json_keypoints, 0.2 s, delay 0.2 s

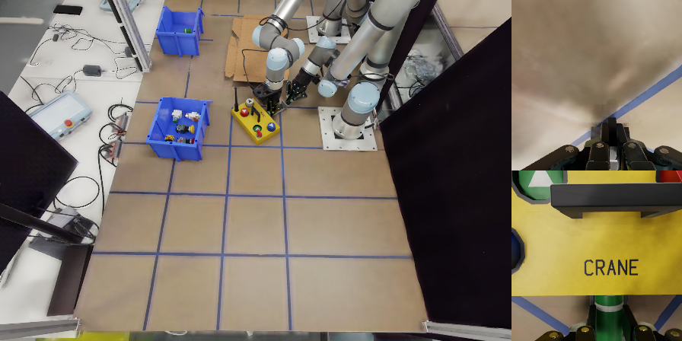R 365 296 33, 0 0 -100, 59 -81 0, 25. L 277 231 29, 45 35 -82, -60 80 1, 9. Camera 465 1133 1020, -3 -46 -89, -100 -1 3
{"right": {"points": [365.4, 295.4, 153.1, 351.8, 314.2, 33.2, 378.6, 277.5, 33.0]}, "left": {"points": [222.7, 189.6, 127.3, 268.2, 242.7, 28.8, 285.6, 219.7, 28.6]}}

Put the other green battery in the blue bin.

{"right": {"points": [364.4, 295.2, 177.0, 358.2, 303.1, 57.0, 370.0, 286.9, 57.0]}, "left": {"points": [222.8, 189.7, 127.4, 270.9, 239.4, 28.8, 283.0, 223.3, 28.7]}}
